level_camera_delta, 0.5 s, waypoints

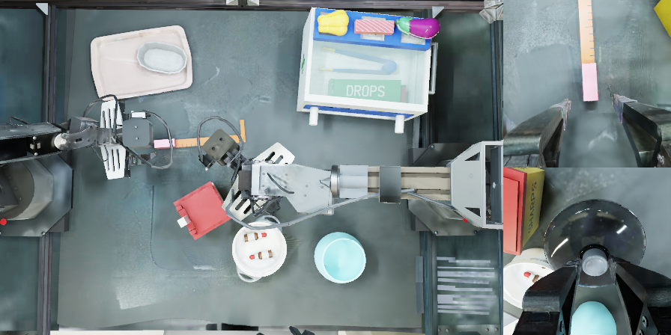R 36 750 7, 1 100 -1, 66 0 75, 26. L -198 813 99, 53 84 5, 9 0 -100, 41. Camera 861, 3 100 6, 100 -3 0

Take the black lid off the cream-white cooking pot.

R487551515500506500482 L500500500500500500499
